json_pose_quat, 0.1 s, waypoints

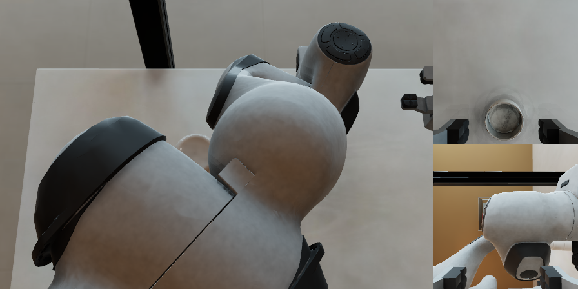R 457 -244 286, -1 100 -1, 0 -1 -100, 62. L 507 -142 35, 0 1 -100, 100 1 0, 61. Camera 143 14 915, 35 0 -94, 0 -100 0
{"right": {"position": [0.457, -0.244, 0.286], "rotation": [0.705, -0.709, -0.003, 0.001], "gripper": 0.062}, "left": {"position": [0.507, -0.142, 0.035], "rotation": [0.003, -0.704, -0.710, -0.005], "gripper": 0.061}}

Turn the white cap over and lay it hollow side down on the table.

{"right": {"position": [0.456, -0.244, 0.286], "rotation": [0.706, -0.708, -0.002, 0.001]}, "left": {"position": [0.507, -0.142, 0.025], "rotation": [0.001, -0.706, -0.708, 0.001], "gripper": 0.062}}
